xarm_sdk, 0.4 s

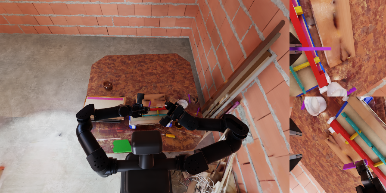R 415 -185 309, 66 5 -75, 46 76 45, 32. L 455 -36 161, 41 -47 -78, -34 -88 34, 6. Camera -90 4 1328, 49 -1 -87, -4 -100 -1
right.set_servo_cartesian([414.9, -185.3, 309.2, 149.0, 28.5, 133.1])
right.set_gripper_position(254)
left.set_servo_cartesian([454.6, -36.0, 161.2, 156.3, -31.5, -8.3])
left.set_gripper_position(46)

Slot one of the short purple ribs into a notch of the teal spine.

right.set_servo_cartesian([415.0, -185.3, 309.3, 148.9, 28.5, 133.1])
right.set_gripper_position(265)
left.set_servo_cartesian([422.6, 42.7, 130.9, 171.9, -24.0, -2.5])
left.set_gripper_position(0)
